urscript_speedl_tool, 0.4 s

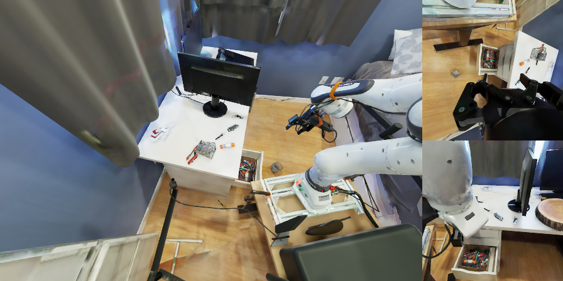R 490 821 606, -43 90 -10, -90 -43 9, 88. Camera 1046, 0 84 55, 100 0 0

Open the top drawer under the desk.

speedl(in_tool([-0.009, -0.001, 0.116, -0.26, -0.05, 0.01]), a=5)
rq_move(0)
